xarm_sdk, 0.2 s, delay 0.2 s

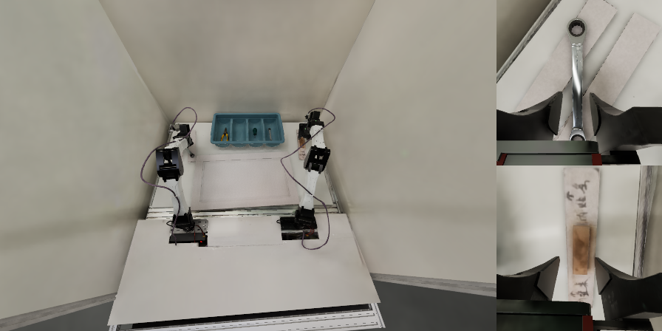R 586 -441 65, 53 -6 -84, -13 -99 -1, 56. L 542 414 54, 55 50 -67, 64 -77 -4, 45. Camera -181 -1 968, 51 -3 -86, -3 -100 1
right.set_servo_cartesian([586.3, -440.9, 65.2, -179.5, -32.4, -7.8])
right.set_gripper_position(560)
left.set_servo_cartesian([542.4, 413.7, 54.4, -176.6, -47.7, 37.4])
left.set_gripper_position(449)

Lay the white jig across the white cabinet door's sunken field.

right.set_servo_cartesian([594.4, -447.7, 30.6, -179.8, -34.1, -7.8])
right.set_gripper_position(558)
left.set_servo_cartesian([557.3, 424.4, 33.8, -178.6, -54.6, 39.0])
left.set_gripper_position(441)
